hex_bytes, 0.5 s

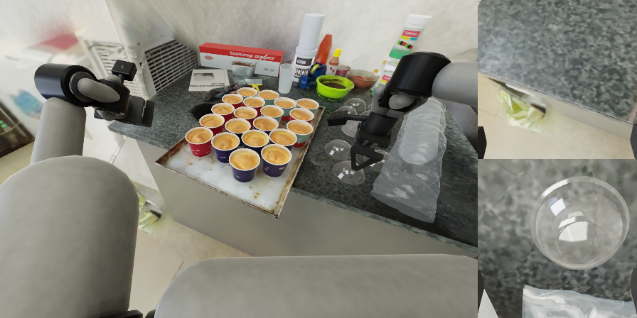R 330 357 375, 0 100 -2, 53 2 85, 89. L -293 296 477, -13 67 73, 98 20 0, 89. Base. Camera 446, 1 70 71, 100 -1 0

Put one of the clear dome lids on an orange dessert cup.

7F08C99EA7E980B7F3032800800800800800800031800800800
